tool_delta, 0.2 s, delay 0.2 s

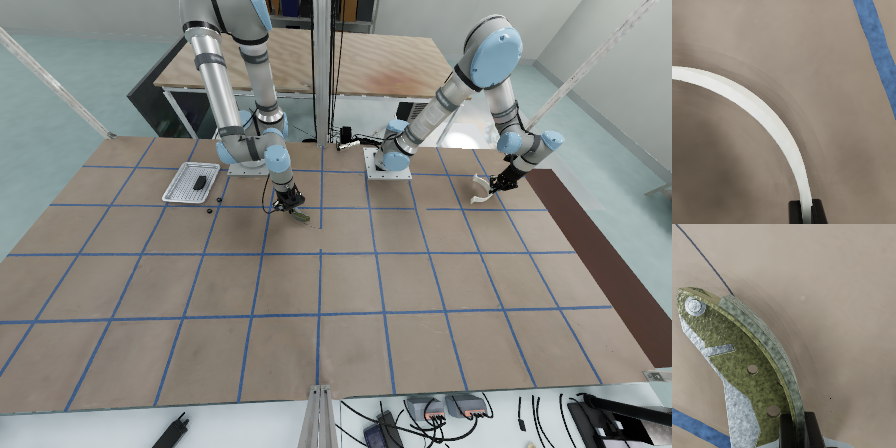R -160 749 497, 0 100 0, -84 0 -54, 9. L 854 751 656, 0 100 0, 93 0 -36, 7. Camera 805, 5 86 50, 100 -6 0

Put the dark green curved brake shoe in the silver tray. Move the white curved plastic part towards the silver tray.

R460658499500500515491 L500500500500500500493
